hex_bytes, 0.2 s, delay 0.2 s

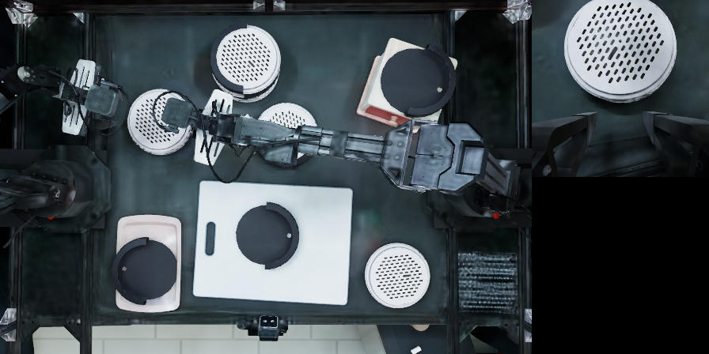R -164 813 138, -55 82 17, -28 0 -96, 5. L -350 810 176, 40 91 -9, -23 1 -97, 49. Camera 867, -1 100 3, 100 1 0

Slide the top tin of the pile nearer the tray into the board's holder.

81980A82C804810804EFA7E98008338008008002F8
